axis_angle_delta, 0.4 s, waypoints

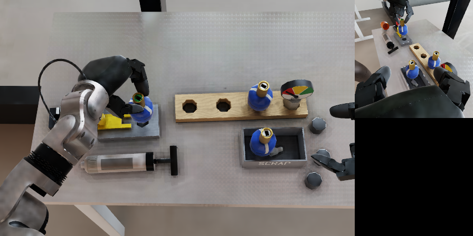R 269 -220 185, 39 82 -41, 90 -43 0, 74, tips -16 37 130, -18 123 127, -47 42 59. L 356 94 124, -15 -48 -86, 96 -26 -2, 20, tips 6 70 123, 7 98 130, 45 42 56. Camera 8 -4 865, 39 4 -92, 2 -100 -3

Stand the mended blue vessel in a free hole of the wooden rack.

right position: 0.0 0.0 0.0; gripper: 7.8; thumb: 0.0 0.0 0.0; index: 0.0 -0.1 0.0; middle: 0.0 0.0 0.0
left position: 2.6 -6.9 1.1; rotation: -0.67 -0.73 0.14 1.3; gripper: 0.6; thumb: 0.0 0.0 0.0; index: 0.0 0.0 0.0; middle: 0.0 0.0 0.0
